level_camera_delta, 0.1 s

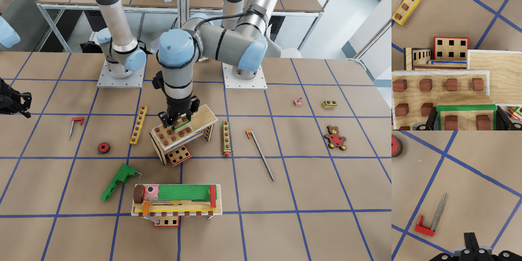R -618 601 401, 0 100 0, -86 0 -51, 0. L -31 558 350, 0 100 0, 83 0 56, 64. Camera 809, 4 87 50, 100 -4 0

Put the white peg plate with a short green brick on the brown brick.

R500500500500500500500 L486502503500501500459
